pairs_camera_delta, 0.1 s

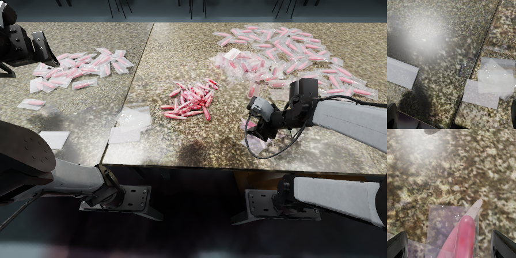R 217 -19 591, -47 7 88, 48 -82 32, 71. L -389 -150 387, -16 9 98, 93 -31 18, 98. Camera 548, -2 -55 -83

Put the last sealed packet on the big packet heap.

R: position x=+1 y=+7 z=+21 rotation rx=-2.5 ry=+3.0 rz=+3.5 grip=-2 | L: position x=+0 y=+0 z=+0 rotation rx=+0.0 ry=+0.1 rz=+0.0 grip=+1
